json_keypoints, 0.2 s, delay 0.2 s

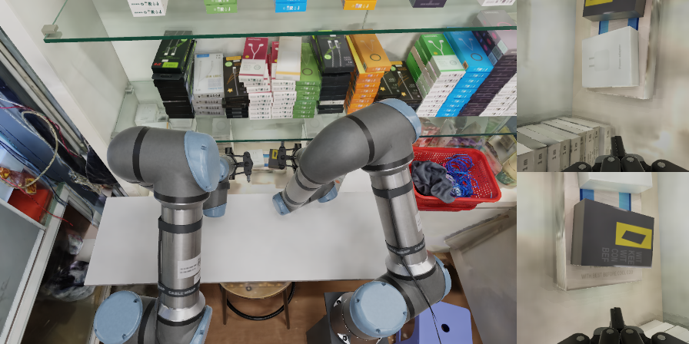R 634 -186 62, 55 11 -83, 83 -5 55, 0. L 602 64 100, 62 -11 -77, -78 -5 -62, 0. Camera -114 -28 1127, 54 -1 -84, -3 -100 -1
{"right": {"points": [567.3, -199.2, 161.0, 625.4, -185.6, 56.5, 642.1, -186.7, 67.5]}, "left": {"points": [527.1, 77.4, 192.8, 594.1, 63.5, 93.7, 609.7, 64.5, 106.2]}}

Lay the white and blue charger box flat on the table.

{"right": {"points": [571.7, -202.1, 160.4, 629.9, -190.9, 55.6, 646.6, -191.9, 66.6]}, "left": {"points": [573.6, 69.3, 161.1, 632.6, 50.8, 57.8, 649.0, 49.7, 69.3]}}
